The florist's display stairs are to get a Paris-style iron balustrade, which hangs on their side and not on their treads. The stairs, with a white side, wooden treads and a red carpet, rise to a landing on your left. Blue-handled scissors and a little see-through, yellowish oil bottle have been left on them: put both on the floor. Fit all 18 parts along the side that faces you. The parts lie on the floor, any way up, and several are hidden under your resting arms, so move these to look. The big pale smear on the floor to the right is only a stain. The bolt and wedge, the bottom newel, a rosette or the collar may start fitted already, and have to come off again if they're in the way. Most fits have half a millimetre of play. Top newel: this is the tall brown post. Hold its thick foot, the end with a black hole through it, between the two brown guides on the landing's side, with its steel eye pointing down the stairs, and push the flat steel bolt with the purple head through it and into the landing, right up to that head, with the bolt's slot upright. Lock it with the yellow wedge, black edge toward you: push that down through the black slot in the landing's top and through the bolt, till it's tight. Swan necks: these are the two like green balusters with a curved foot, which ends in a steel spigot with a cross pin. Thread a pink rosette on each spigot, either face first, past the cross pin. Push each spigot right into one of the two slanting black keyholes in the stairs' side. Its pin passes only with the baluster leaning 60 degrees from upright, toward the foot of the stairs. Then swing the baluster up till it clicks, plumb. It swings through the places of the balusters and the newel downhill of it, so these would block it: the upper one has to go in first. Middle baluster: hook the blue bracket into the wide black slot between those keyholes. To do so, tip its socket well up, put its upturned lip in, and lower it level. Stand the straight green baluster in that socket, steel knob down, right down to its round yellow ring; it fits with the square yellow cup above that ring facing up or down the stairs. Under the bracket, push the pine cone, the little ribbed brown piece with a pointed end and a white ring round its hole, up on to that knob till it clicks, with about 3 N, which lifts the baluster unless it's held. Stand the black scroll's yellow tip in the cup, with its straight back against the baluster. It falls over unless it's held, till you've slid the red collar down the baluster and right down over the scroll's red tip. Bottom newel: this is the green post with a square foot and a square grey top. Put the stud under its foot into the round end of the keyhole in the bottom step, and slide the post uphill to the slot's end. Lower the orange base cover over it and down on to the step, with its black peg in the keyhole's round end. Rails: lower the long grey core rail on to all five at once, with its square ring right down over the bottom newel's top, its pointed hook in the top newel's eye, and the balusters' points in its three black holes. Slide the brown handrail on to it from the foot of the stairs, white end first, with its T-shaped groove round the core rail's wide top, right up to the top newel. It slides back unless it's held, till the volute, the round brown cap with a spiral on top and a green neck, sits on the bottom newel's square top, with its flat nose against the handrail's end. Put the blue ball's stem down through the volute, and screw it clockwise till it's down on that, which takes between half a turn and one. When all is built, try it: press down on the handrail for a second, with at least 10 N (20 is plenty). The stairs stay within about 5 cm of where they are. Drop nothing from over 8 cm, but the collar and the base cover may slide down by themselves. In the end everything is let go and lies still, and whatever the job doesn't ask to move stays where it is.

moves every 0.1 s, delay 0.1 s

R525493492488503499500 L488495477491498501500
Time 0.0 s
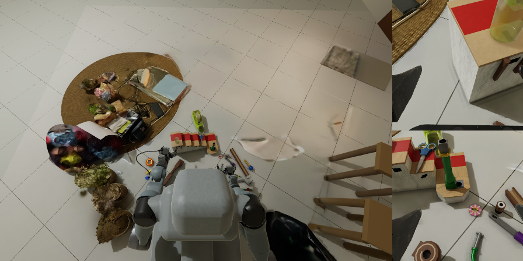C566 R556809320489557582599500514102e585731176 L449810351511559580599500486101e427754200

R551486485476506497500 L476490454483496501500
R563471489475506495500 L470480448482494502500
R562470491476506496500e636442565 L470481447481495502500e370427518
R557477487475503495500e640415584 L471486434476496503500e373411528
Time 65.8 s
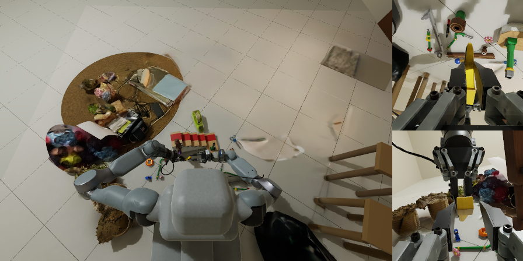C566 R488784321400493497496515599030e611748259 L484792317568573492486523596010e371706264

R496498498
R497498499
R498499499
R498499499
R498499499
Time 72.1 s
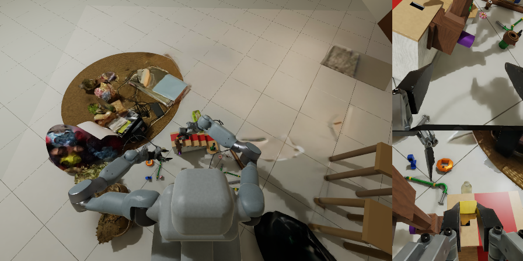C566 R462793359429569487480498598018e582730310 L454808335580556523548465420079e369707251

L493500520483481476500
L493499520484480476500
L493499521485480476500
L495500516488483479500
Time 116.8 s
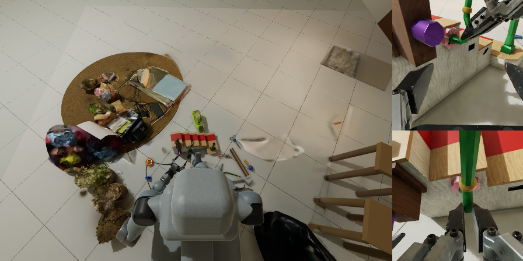C566 R487825349473568568596520519010e584764247 L477825334556517581582500443079e415752207

R500499502504500486491
R500499501504500488491
R500499501503500489491e491500517
R500499502502500494491e497499515
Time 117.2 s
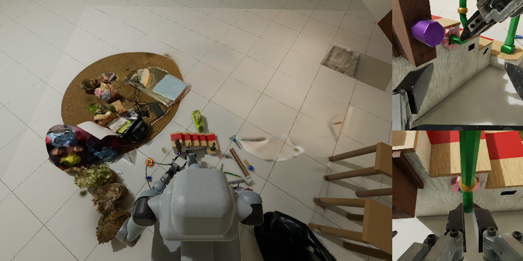C566 R486825349487569571598499519010e578766250 L477825334556517581582500443079e415752207

R500499502
R501499502
R501499502
R501499502
R501499502
R501499502
R501499502
R501499502
R501499502
R501499502
R501499502
R501499502
R501499502500500499514
R501499502500500499513
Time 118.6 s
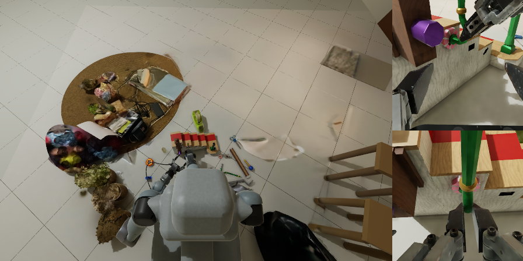C566 R486825349488569571598497520011e577766253 L477825334557517581582500443079e415752207

R501500501500501500510
R500503497
R500502497
hold
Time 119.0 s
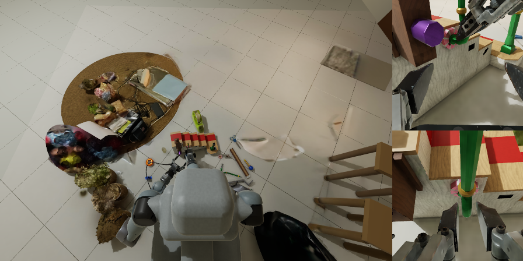C566 R487825350488569572598497519021e577766253 L477825334557517581582500443079e415752207

hold
R501494492
R502486485
R502483481500499501500
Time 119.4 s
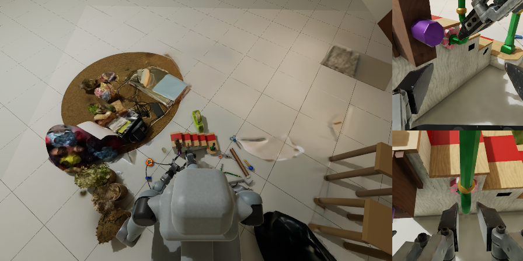C566 R487822347489569572598496518021e578766252 L477825334557517581582500443079e415752207

R501483480e516496501
R501490488e512496505
R498494498
R500498501
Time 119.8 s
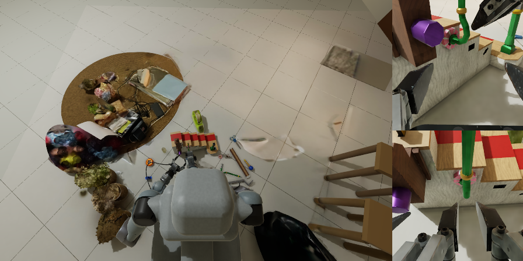C566 R487818342488569571598497519021e581765251 L477825334557517581582500443079e414752207

hold
hold
L476506488493505510466
L453512476486509520466
L440508474485511524476
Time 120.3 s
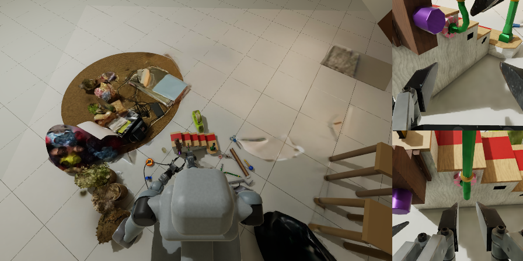C566 R487818342488569571598497519021e581765252 L471829330558530576579503439060e408747206

L447505473485512522493
L446507473485512522500
L445509473485512523500
L445509473485512523500
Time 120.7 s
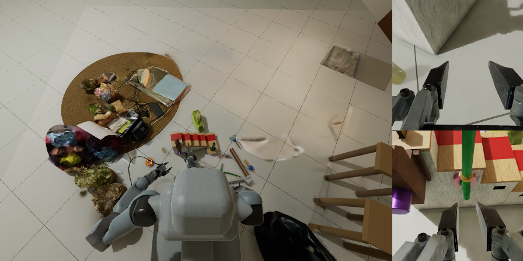C566 R487818342488569572598497519021e581765252 L443835317551569552563512423045e385726210

L446509473484511522500
L445510473484511523500
L444510474484512523500
L446510474484512522500
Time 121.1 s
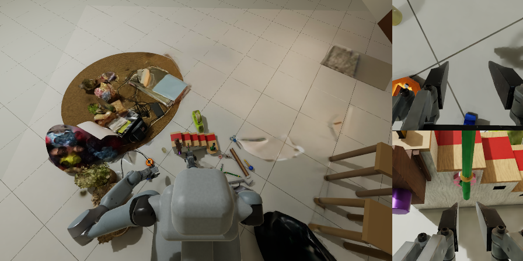C566 R487818342488569572598497519021e581765252 L419840305529592525544510411045e374713220

L445510474485511522500
L452509477487509519500
L460508482488508516500
L478504492494504509500
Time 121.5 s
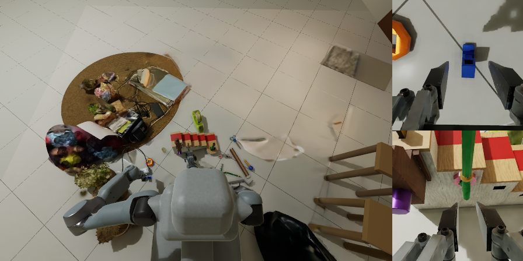C566 R487818342488569572598497519021e581765252 L399844295503600503529502404045e370708228

L494501500
hold
hold
hold
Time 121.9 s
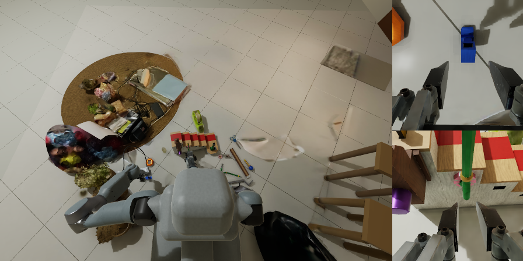C566 R487818342488569572598497519021e581765252 L398844295501600503529502404045e371711230

L500512499499500501495
L501524499498500502495
L502528500
L499526502
L498519501
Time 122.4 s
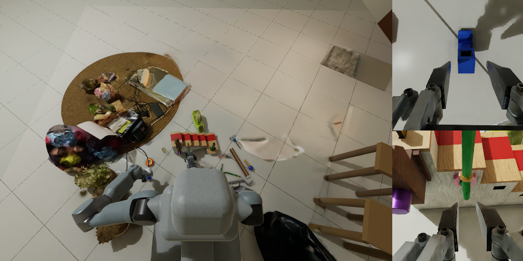C566 R487818342488569572598497519021e581765252 L398853295500600501528501404041e373717230

L498512500
L499505502
L499502502
L500500502
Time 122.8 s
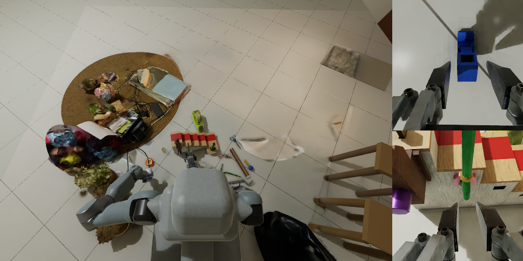C566 R487818342488569572598497519021e581765252 L398857295499600501529501404041e375721230

hold
L500500502
hold
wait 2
L500500500500500500460
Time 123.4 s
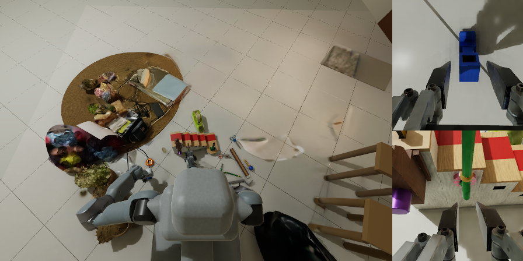C566 R487818342488569572598497519021e581765252 L398857295499600501529501404041e375721230

L500500500500500500460
L500500500500500500472
L500500500500500500481
L500500500500500500481
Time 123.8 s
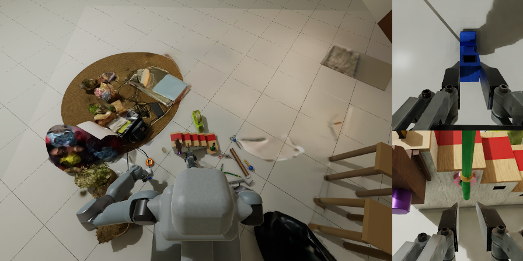C566 R487818342488569572598497519021e584764252 L398857295499600501529501404020e374720230

L500500500500500500481
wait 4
R503490493509488495514 L504480501501501499490
R505481487519476491514 L508461503503502498490
R505481481521472489510 L528455512512508493490
R503479480521473489500 L549459515518514488490
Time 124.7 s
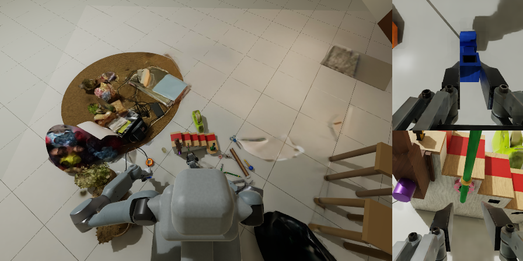C566 R489812339474554580588479542035e597757256 L402845299504599510524509403020e371710230

R503478481522473489500 L559462509519516486490
R503480480522472488500 L557461511519515486490
R504480481521472488500 L556462510518515486490
R505480482521473489500 L556462511519515487490
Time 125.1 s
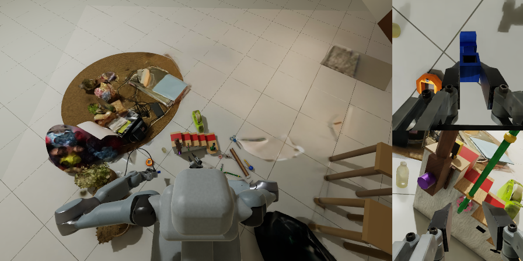C566 R490802331449533579560448561035e614743263 L426828305530589534507534406020e367695231

R506480483521473489500 L555463510519515487490
R506481482521473488500 L555463510519515486490
R507480484522474488500e525463505 L553463513519514486490e504515482
R507480484522474488500e522464502 L553464513519514486490e508527475
